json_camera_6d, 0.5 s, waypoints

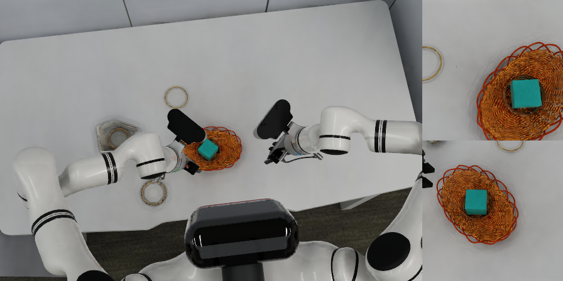R 159 18 1243, -22 9 97, 60 -78 21, 8. L -61 51 1282, 17 5 98, 79 59 -17, 18. Camera 1366, 0 -27 -96
{"right": {"position": [0.159, 0.018, 1.243], "rotation": [-0.772, -0.625, -0.115, 0.598, -0.775, 0.205], "gripper": 0.008}, "left": {"position": [-0.061, 0.051, 1.282], "rotation": [0.591, -0.804, -0.067, 0.788, 0.593, -0.166], "gripper": 0.018}}

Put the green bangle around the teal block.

{"right": {"position": [0.159, 0.018, 1.243], "rotation": [-0.772, -0.625, -0.115, 0.597, -0.775, 0.205], "gripper": 0.007}, "left": {"position": [-0.178, 0.114, 1.343], "rotation": [0.592, -0.803, -0.068, 0.786, 0.595, -0.168], "gripper": 0.019}}
